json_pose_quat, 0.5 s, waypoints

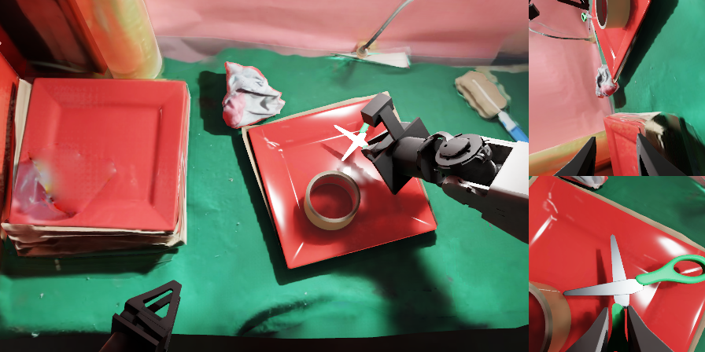R 519 -133 76, 45 43 -78, 69 -72 0, 15. L 284 172 143, 77 -50 -40, -31 25 -92, 31. Camera 166 49 946, 34 -1 -94, -3 -100 0
{"right": {"position": [0.519, -0.133, 0.076], "rotation": [0.124, -0.876, -0.352, -0.307], "gripper": 0.015}, "left": {"position": [0.284, 0.172, 0.143], "rotation": [0.273, -0.385, 0.741, -0.477], "gripper": 0.031}}

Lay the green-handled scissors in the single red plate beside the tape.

{"right": {"position": [0.520, -0.133, 0.050], "gripper": 0.000}, "left": {"position": [0.283, 0.172, 0.141], "rotation": [0.270, -0.388, 0.742, -0.476]}}
